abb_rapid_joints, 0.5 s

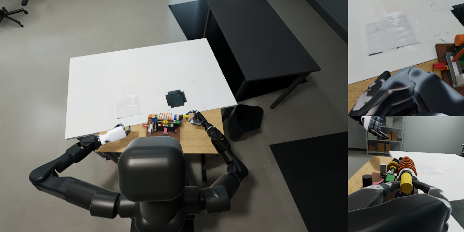R joints -28 -37 29 8 33 2 6, 502 -154 130, 8 100 0, 99 -8 11, 17, tips -22 109 163, -23 147 180, -27 98 112, -46 102 113, -63 103 107. L joints -41 75 -60 -14 96 3 32, 430 237 156, 71 -11 -70, -12 -99 3, 49, tips 47 102 159, 50 173 163, 42 111 103, 62 113 95, 77 117 89. Camera -27 -37 1125, 47 -3 -88, -4 -100 2
T_ROB_R: MoveAbsJ [-28.0,-36.7,28.6,7.5,32.6,2.0,5.7], vmax, fine, tool0;
T_ROB_R: g_MoveTo 16.8;
T_ROB_R: Set_thumb [-22.1,108.6,162.8];
T_ROB_R: Set_index [-23.4,146.7,179.9];
T_ROB_R: Set_middle [-27.0,97.6,111.9];
T_ROB_R: Set_ring [-46.4,102.4,113.5];
T_ROB_R: Set_little [-63.5,102.8,107.1];
T_ROB_L: MoveAbsJ [-41.4,75.4,-60.1,-14.4,96.4,3.3,32.1], vmax, fine, tool0;
T_ROB_L: g_MoveTo 48.8;
T_ROB_L: Set_thumb [47.2,101.8,159.4];
T_ROB_L: Set_index [49.5,172.6,162.9];
T_ROB_L: Set_middle [42.0,110.9,102.5];
T_ROB_L: Set_ring [61.7,112.8,95.1];
T_ROB_L: Set_little [77.4,117.1,89.0];

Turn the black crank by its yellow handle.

T_ROB_R: MoveAbsJ [-32.9,-33.1,29.5,21.5,31.8,-4.0,10.4], vmax, fine, tool0;
T_ROB_R: g_MoveTo 0.0;
T_ROB_R: Set_thumb [-22.1,108.4,162.8];
T_ROB_L: g_MoveTo 52.1;
T_ROB_L: Set_thumb [47.2,102.1,159.4];
T_ROB_L: Set_index [49.6,171.9,163.0];
T_ROB_L: Set_middle [41.9,110.9,102.5];
T_ROB_L: Set_ring [61.6,112.9,95.0];
